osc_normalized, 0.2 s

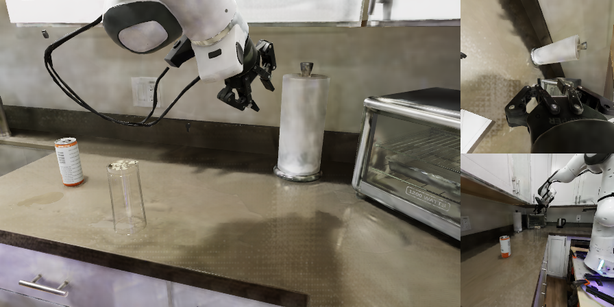R 609 -335 298, 74 -12 -66, 57 -40 72, 48. Camera -1 -548 426, 84 39 -37, 42 -91 0

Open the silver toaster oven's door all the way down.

[0.011, -0.123, 0.023, -0.036, -0.030, -0.016, -0.10]
